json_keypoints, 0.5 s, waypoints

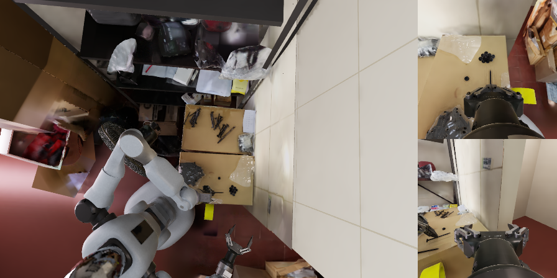R 420 -342 179, 92 27 -29, 28 -96 0, 102. L 422 -110 78, 33 -31 -89, -67 -74 1, 3. Camera 497 26 1415, 8 9 -99, 75 -66 0
{"right": {"points": [310.0, -373.6, 213.4, 403.6, -283.2, 179.1, 437.3, -400.3, 178.8]}, "left": {"points": [381.4, -72.0, 184.4, 413.6, -118.3, 77.8, 429.4, -101.0, 77.7]}}

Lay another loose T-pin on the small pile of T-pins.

{"left": {"points": [385.3, -67.4, 198.5, 420.9, -111.4, 92.2, 433.8, -96.2, 92.1]}}
